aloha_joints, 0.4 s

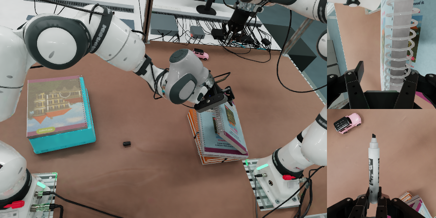R joints 34 16 -25 -94 12 105 46, 606 -379 299, -7 6 -100, -65 -76 0, 16. L joints -32 42 -45 -102 -2 176 131, 231 -262 227, -11 -74 -67, 9 66 -74, 64. Camera -251 201 865, 58 -23 -78, -14 -97 18
[-0.560, 0.727, -0.778, -1.779, -0.029, 3.068, 2.278, 0.73, 0.587, 0.287, -0.437, -1.637, 0.211, 1.835, 0.805, 0.18]

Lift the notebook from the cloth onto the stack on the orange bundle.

[-0.528, 0.749, -0.797, -1.837, -0.028, 3.118, 2.297, 0.72, 0.585, 0.285, -0.438, -1.632, 0.209, 1.828, 0.805, 0.00]
